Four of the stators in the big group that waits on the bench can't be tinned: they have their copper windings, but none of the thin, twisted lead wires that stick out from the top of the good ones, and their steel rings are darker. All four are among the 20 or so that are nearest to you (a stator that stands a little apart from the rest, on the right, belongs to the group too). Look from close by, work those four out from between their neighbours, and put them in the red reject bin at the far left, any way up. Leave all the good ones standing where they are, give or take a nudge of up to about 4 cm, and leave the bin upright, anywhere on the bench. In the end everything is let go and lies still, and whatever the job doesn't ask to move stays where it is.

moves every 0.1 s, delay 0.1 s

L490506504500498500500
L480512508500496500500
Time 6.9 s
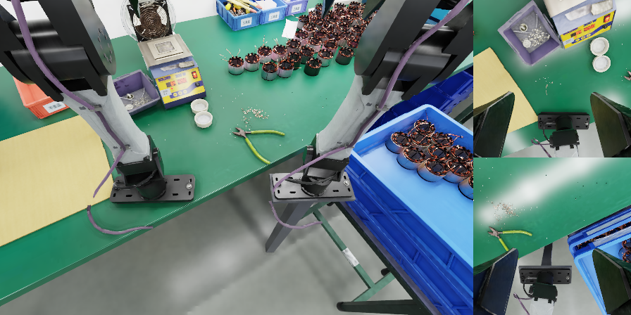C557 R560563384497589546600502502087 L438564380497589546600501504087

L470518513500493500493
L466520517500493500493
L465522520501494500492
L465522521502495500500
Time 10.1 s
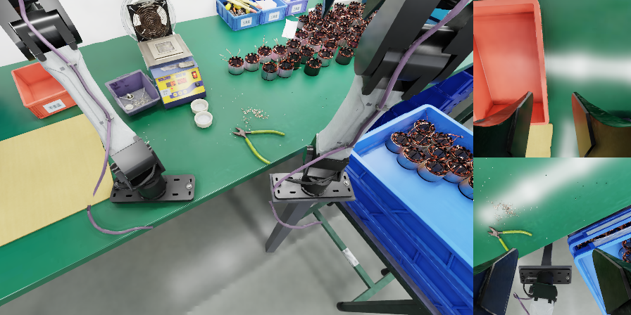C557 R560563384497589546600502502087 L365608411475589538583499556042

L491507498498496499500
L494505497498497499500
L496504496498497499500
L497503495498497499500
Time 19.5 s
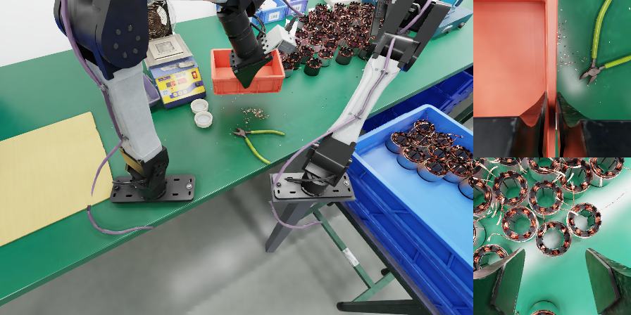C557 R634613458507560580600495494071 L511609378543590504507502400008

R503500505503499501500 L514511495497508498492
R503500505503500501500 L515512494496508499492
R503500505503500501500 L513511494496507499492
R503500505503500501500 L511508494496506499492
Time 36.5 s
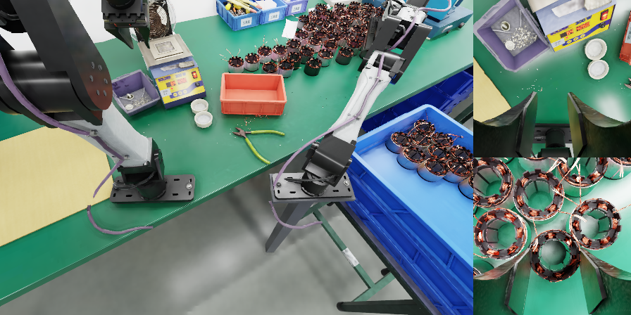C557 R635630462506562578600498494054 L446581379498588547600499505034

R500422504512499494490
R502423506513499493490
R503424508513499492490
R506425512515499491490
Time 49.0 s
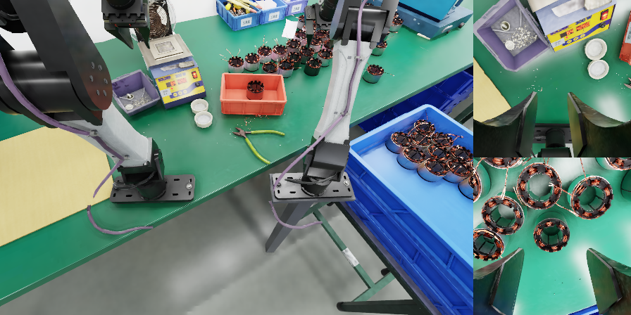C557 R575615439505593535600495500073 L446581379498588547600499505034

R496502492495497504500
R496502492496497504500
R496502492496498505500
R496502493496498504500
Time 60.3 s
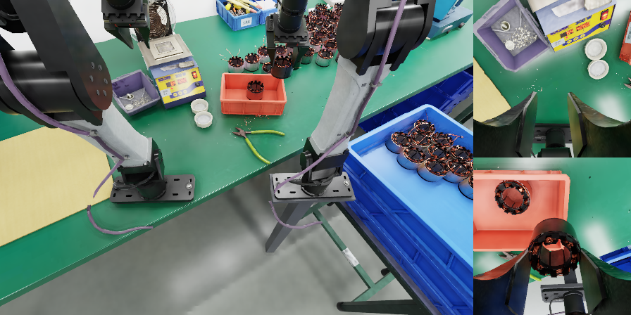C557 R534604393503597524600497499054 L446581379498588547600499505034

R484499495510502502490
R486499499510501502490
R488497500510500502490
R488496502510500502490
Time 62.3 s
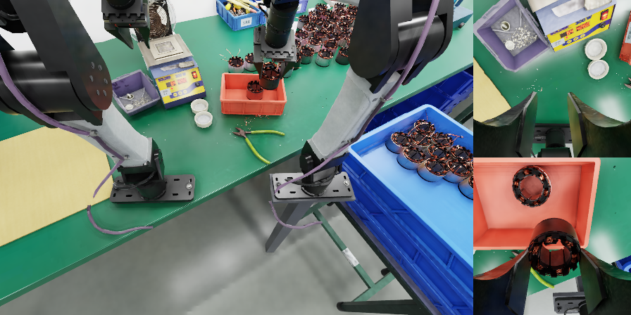C557 R527607388501595532600499498054 L446581379498588547600499505034

hold
hold
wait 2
R501512498
R501523497
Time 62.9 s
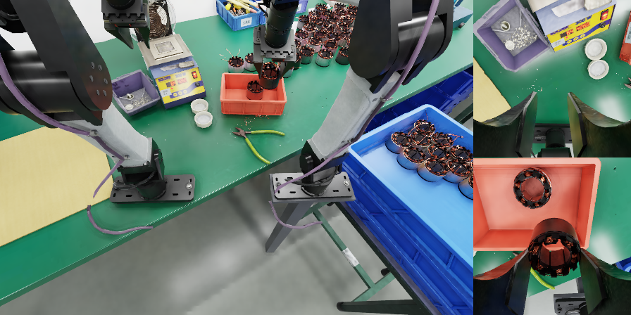C557 R527608388501594533600499498054 L446581379498588547600499505034

R501532497
R500533501
R498530506
R498533506
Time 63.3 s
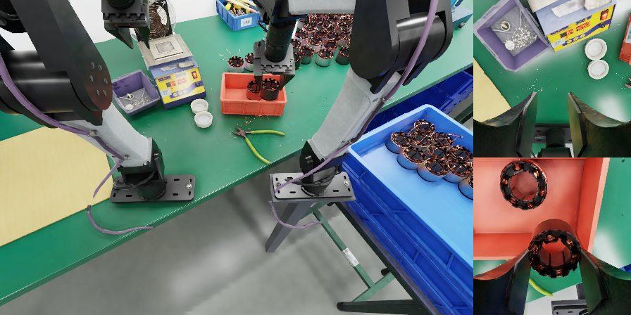C557 R528616387502594534600499498054 L446581379498588547600499505034

R498538502
R499540499496500499490
R498527502
R498519503
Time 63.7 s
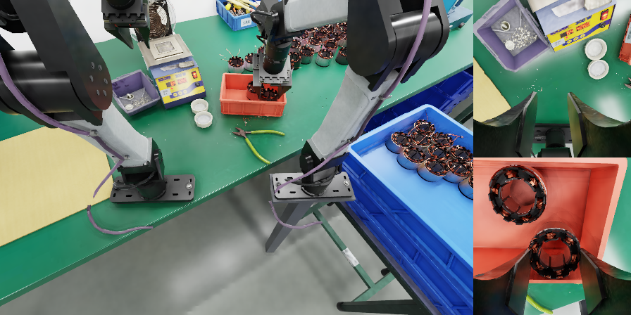C557 R528626387502594533600498498054 L446581379498588547600499505034

R498512503
R498509502
R499508501
R499508500
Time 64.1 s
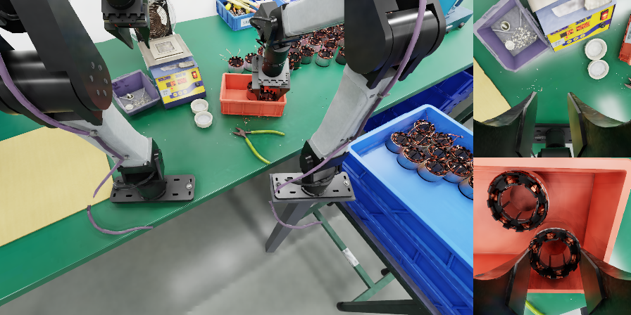C557 R527627388502594535600499498054 L446581379498588547600499505034

R500508499497500500514
R500509499497500500510
R500507499497500500509
R500505498
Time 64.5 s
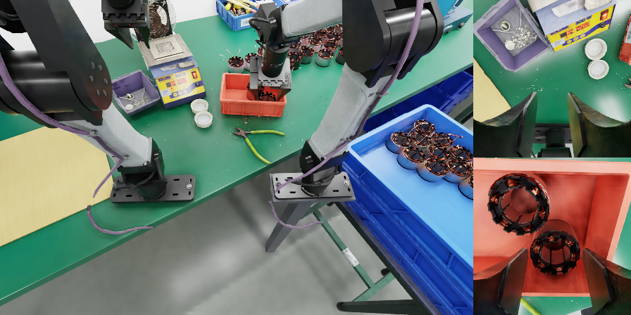C557 R527628388502594534600499498064 L446581379498588547600499505035

R500504497
R500501497
R500484498
R500468498
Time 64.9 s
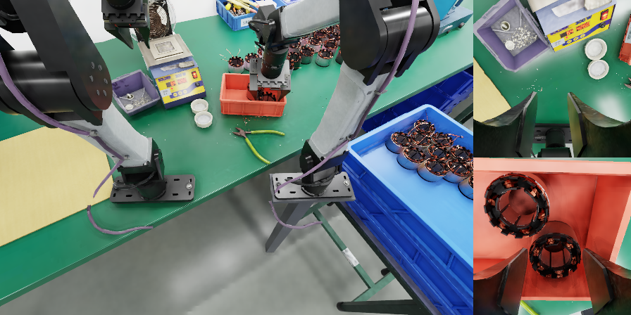C557 R527629388502594533600498498064 L446581379498588547600499505035

R502451503
R505442505
R512445509499501500500
R519453511
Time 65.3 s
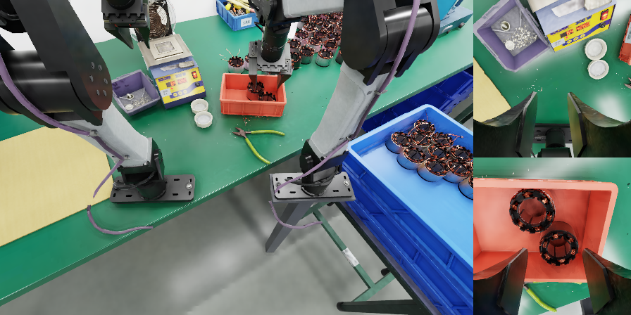C557 R526615395501593536600500497064 L446581379498588547600499505035

R524470514496501499500
R524485517494500499500
R523500520493499499500
R522504523494499499500
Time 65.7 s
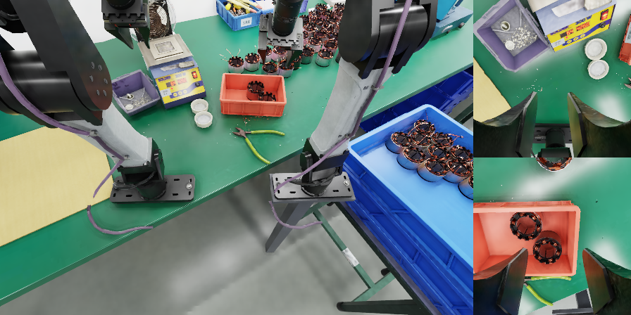C557 R534607404503593537600500492064 L446581379498588547600499505035

R521502527496499499504
R520500530498499500500
R520501531498499500505
R521502530498499500500
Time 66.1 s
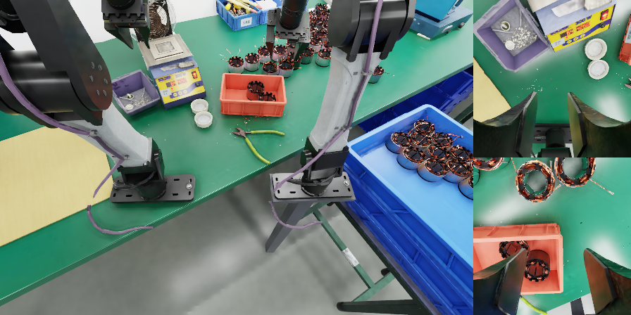C557 R540608414504593536600499490067 L446581379498588547600499505035

R521503530498500500500
R521503529
R520503529497500500500
R520504529
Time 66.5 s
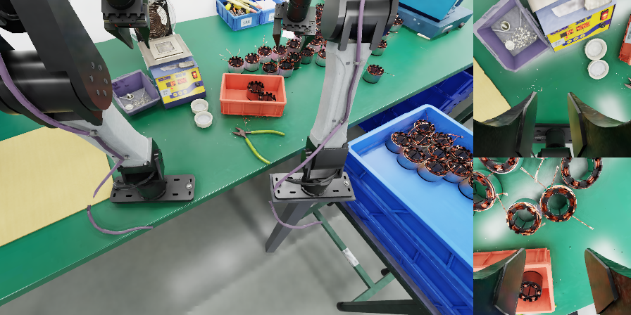C557 R547609428506593537599499487069 L446581379498588547600499505035

R519507525497500500500
R517510519496500501500
R514510512496499501500
R511509510496499501500
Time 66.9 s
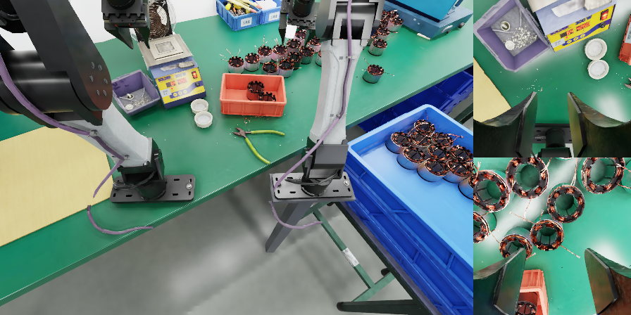C557 R553612439507592538599499485069 L446581379498588547600499505035

R508507507496499501500
R507506505497499501500
R506506502497499501500
R506506501496499500500
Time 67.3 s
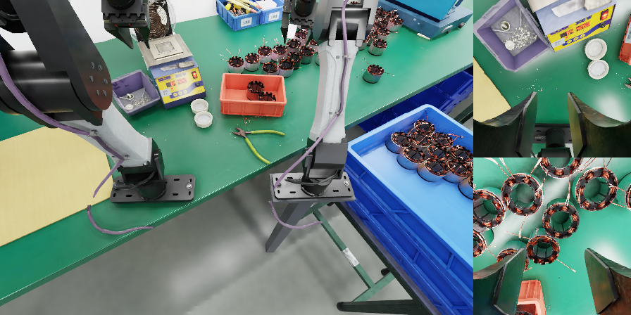C557 R555614442506593537599499485069 L446581379498588547600499505035

R505505501497499500500
R505505501497499500500
R506506499496499500500
R507506501497499501500
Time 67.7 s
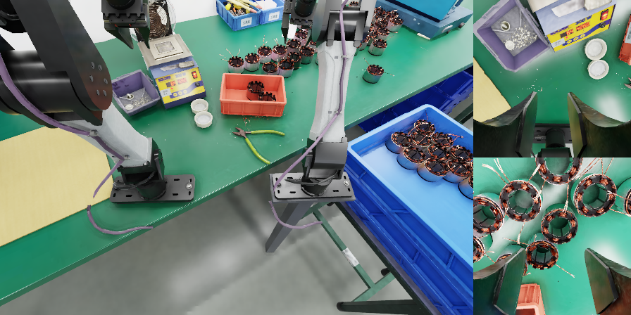C557 R556614445507592538599499485069 L446581379498588547600499505035

R506506498496499501500
R504505495496499501500
R502503495497499500500
R501502495497499500500
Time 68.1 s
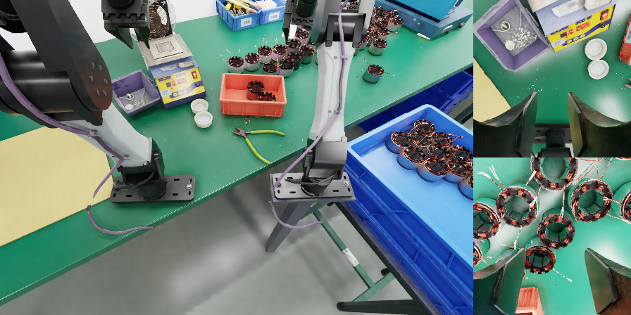C557 R557615445507593537599499484069 L446581379498588547600499505035

R501502495497499500500
R501502495497499501500
R501502496
R501502497
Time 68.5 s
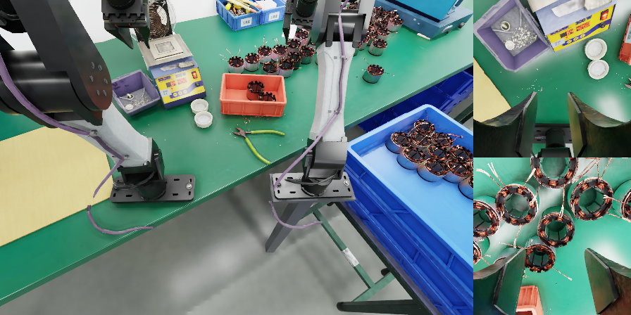C557 R557615445506593536599499485069 L446581379498588547600499505035

R501502498
hold
hold
hold
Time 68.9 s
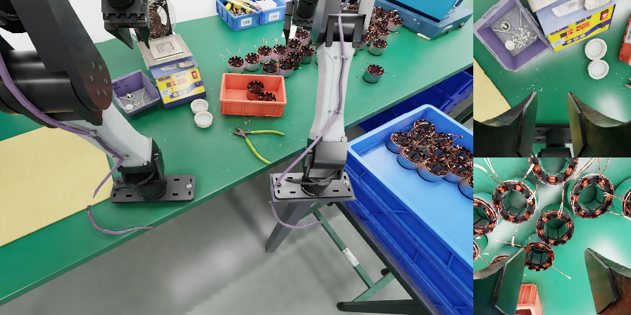C557 R557616444506594535599499485069 L446581379498588547600499505035

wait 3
R500510501499500500500
R500520501498500500500
R500528501
R500532501498500500500
R500526503
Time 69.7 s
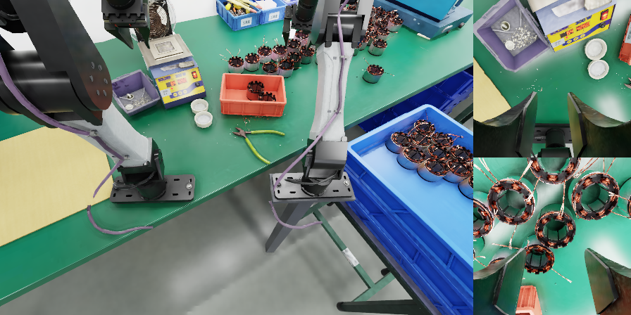C557 R557620443506595532599499485069 L446581379498588547600499505035

R500522506
R500518506
R500518506
R500513506
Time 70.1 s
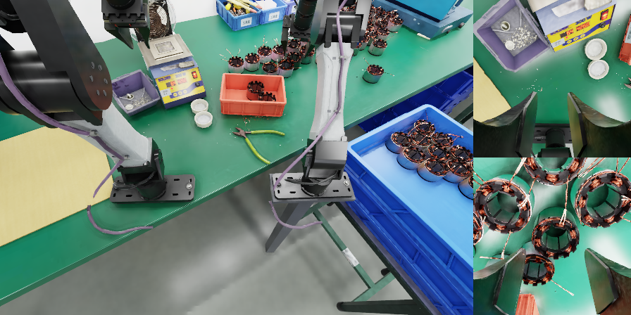C557 R557627443505595530599499485069 L446581379498588547600499505035

R500512506
R500514505
R500516503
R500513503
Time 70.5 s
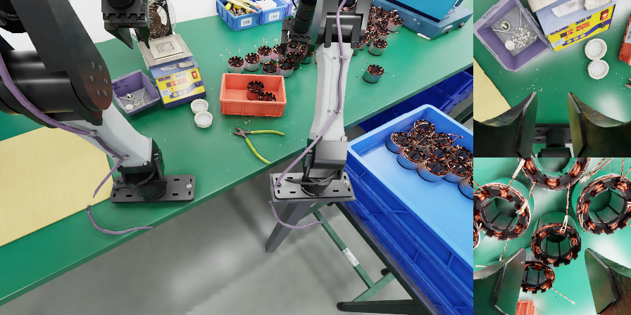C557 R557629443505595531599499485069 L446581379498588547600499505035

R500512503
R500511504
R500509503
R500508503
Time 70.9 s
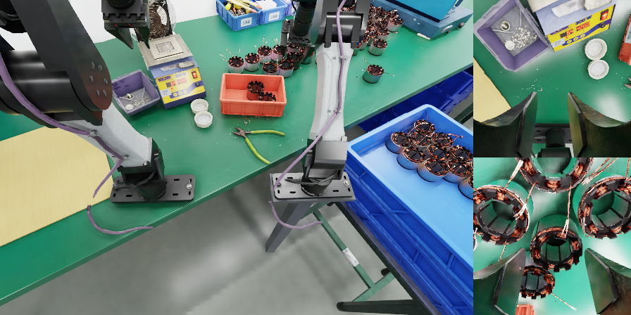C557 R557630444505595531599499485069 L446581379498588547600499505035

R500508502
R500508502
R500508502500500500460
R500506501500500500460
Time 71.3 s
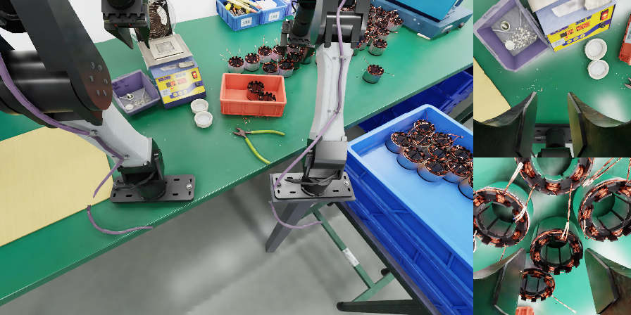C557 R557631444506595531599499485054 L446581379498588547600499505035

R499503501500500500460
R499503501500500500460
R499503501500500500460
R499503501
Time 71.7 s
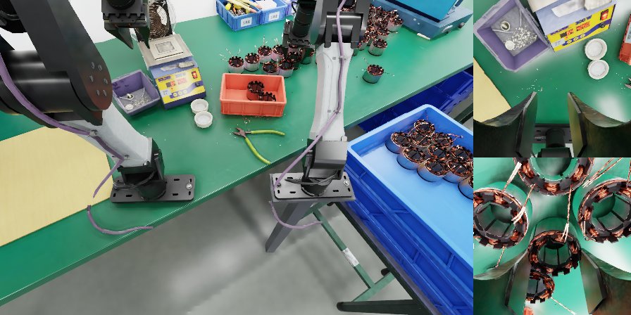C557 R557632444506595531599499485055 L446581379498588547600499505035

R499503501
R499503501
R499503501
R499503501
R499503501
R500503501
R500503501
R500503501
R500503501
R500503500
R500503500
R500503500
R500499500
R500495500
R500481502501500500490
R500468503502500500490
R499449500504499499490
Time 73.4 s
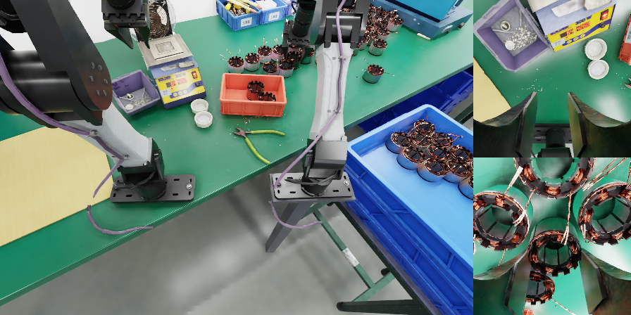C557 R557631445505594532599499486054 L446581379498588547600499505035

R498429494505498499490
R493414485506498499490
R493421486507498499490
R494431486506498499490
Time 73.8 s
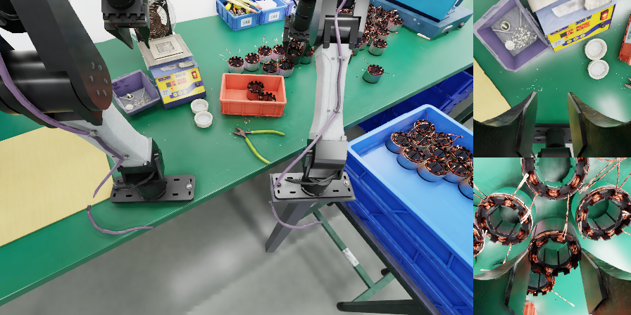C557 R557626445505595532599499486054 L446581379498588547600499505035

R489419481507498499490
R491423484508498500490
R493424487509499500490
R495428490510499500490
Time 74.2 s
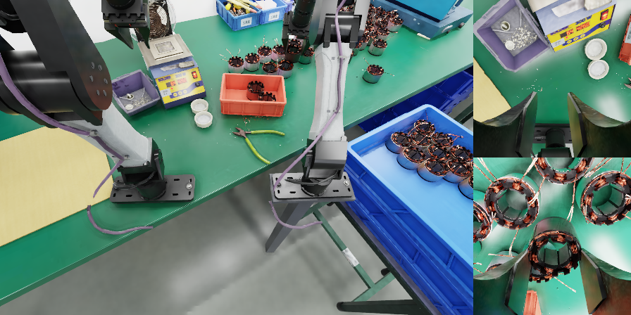C557 R555623443505595530599499487054 L446581379498588547600499505035

R488428480508499499490
R488432481508499499490
R481429471507498500490
R485435475506499500490
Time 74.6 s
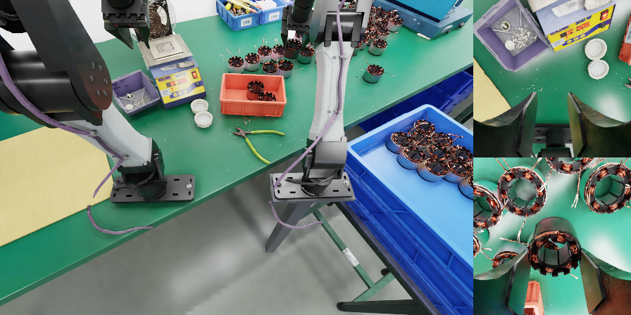C557 R552617441504595532599499490054 L446581379498588547600499505035

R491442478505501500490
R488447473505501500490
R482449464505501500490
R475448457505500500490
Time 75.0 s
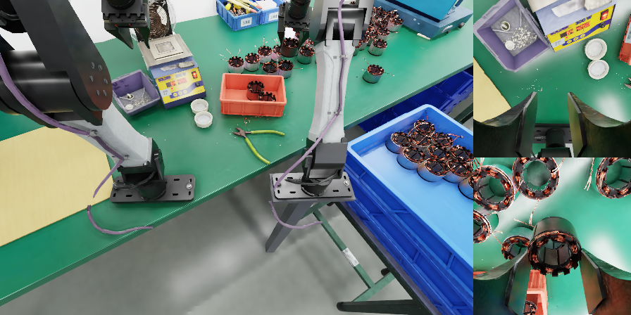C557 R548616434503596528600499491054 L446581379498588547600499505035

R471444461509500500490
R472445466511500499490
R475449467511501499490
R477452468510502499490
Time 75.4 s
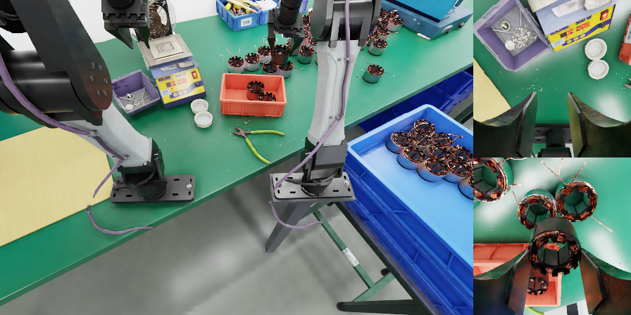C557 R537612422502597526600500495054 L446581379498588547600499505035

R478455467510502499490
R478456466509502499490
R478456465509502499490
R478456466509503500490
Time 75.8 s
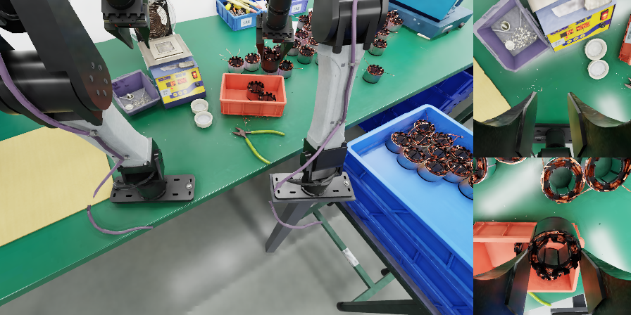C557 R529611413502597525600499497054 L446581379498588547600499505035

R479458464509503500490
R480461464508503500490
R481463464508503500490
R484468466508503500490
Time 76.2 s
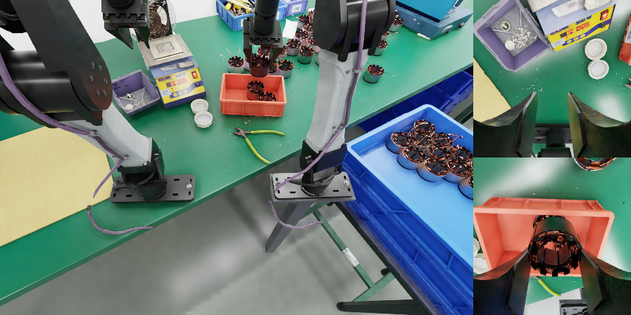C557 R519610403501597526600499500054 L446581379498588547600499505035

R488472469508503500490
R493473476508504500490
R496474484509504501490
R498475488510504501490
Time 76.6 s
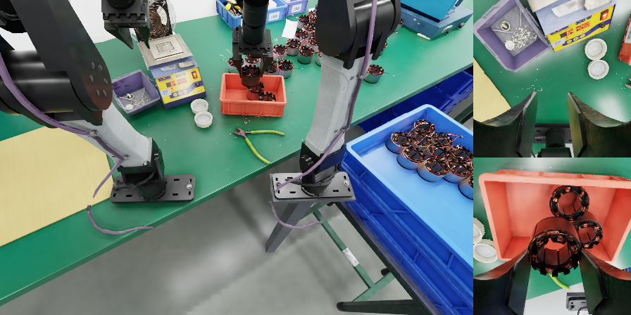C557 R513612393502597524600498501054 L446581379498588547600499505035

R500475490510504501490
R500473491510503501490
R500471493510503502490
R502470495510502502490
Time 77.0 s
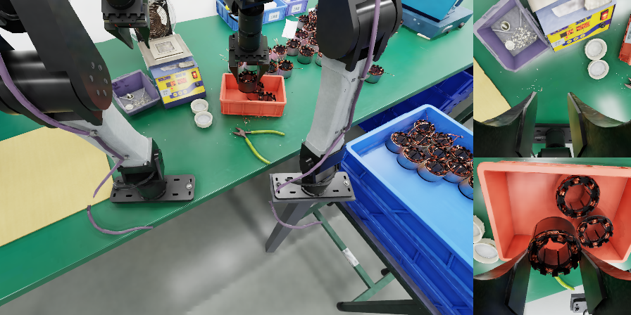C557 R511614390503597524600497500054 L446581379498588547600499505035

R503470495509502501490
R502471494509502501490
R502472493509502501490
R503471494509502501490
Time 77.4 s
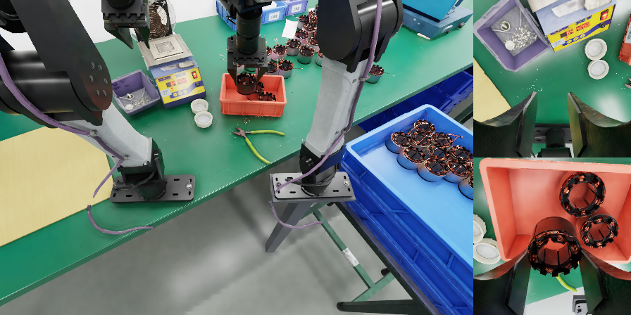C557 R510615389502597525600497500054 L446581379498588547600499505035

R504469497509503502490
R505467499509503502490
R506467499509502502490
R506467498509502501490
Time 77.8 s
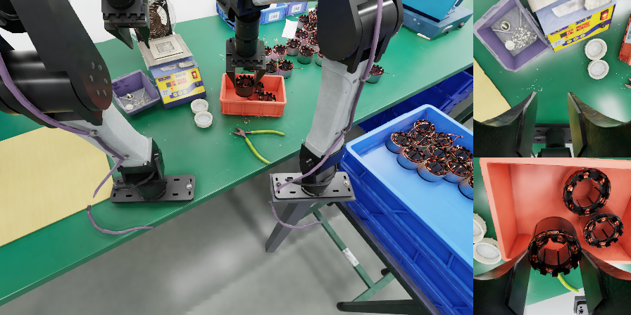C557 R509616389502597525600498500054 L446581379498588547600499505035

R506467498509502501490
R506470497508502501490
R505476496505501501490
R504485496
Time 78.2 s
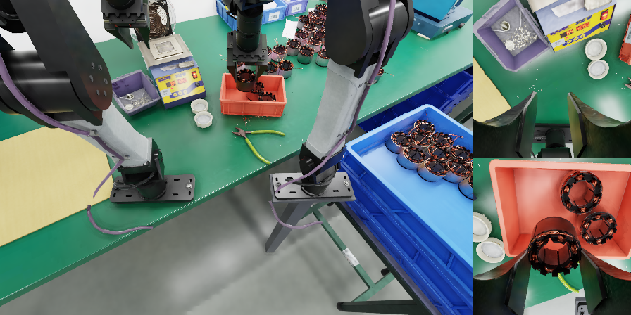C557 R510610389501595532600499498054 L446581379498588547600499505035

R503492497
R501496499
R499497500
R498496502
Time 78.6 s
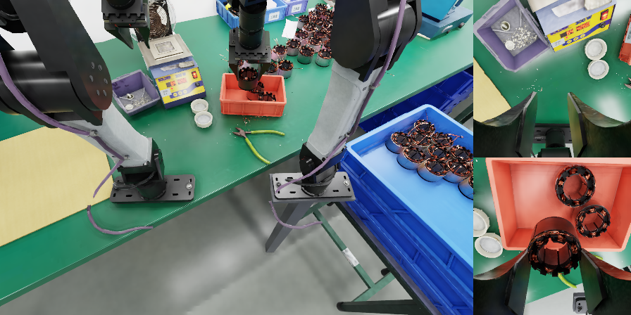C557 R511609387502595531600498498054 L446581379498588547600499505035

R498496503
R498496503
R498497503
R499498501
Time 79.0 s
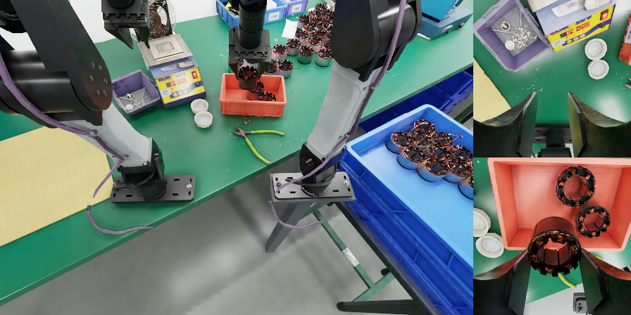C557 R511608388502595532600498498054 L446581379498588547600499505035

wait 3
R498512499500502500490
R497523497500503500490
R497535497500503500490
R498545497500503500490
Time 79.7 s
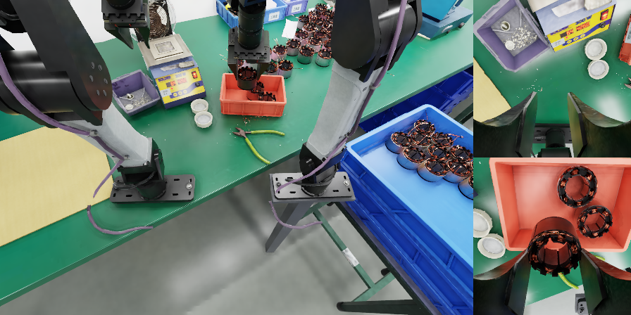C557 R510611387502595531600499497054 L446581379498588547600499505035

R498545501
R497543506502502501490
R497543505
R499547500
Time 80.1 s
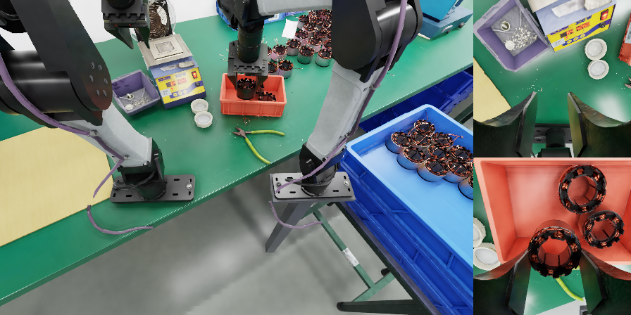C557 R510620387502594534600500495054 L446581379498588547600499505035

R498540501
R498534501
R498526501
R499522500
